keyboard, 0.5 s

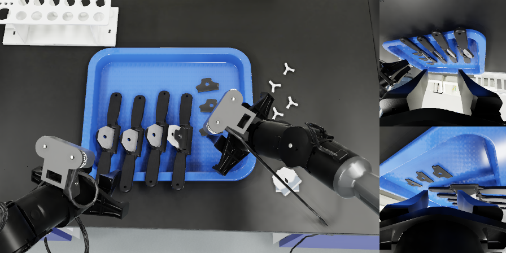R 61 777 290, -48 76 43, -56 11 -82, 46. L -145 721 191, 39 70 59, -91 18 38, 48. Camera 846, 0 94 35, 100 0 0

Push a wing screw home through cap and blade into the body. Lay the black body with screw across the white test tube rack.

R> d37 f3 w8 i8 e11 j2 x7 L> d59 f16 w2 k5 q6 j7 x9
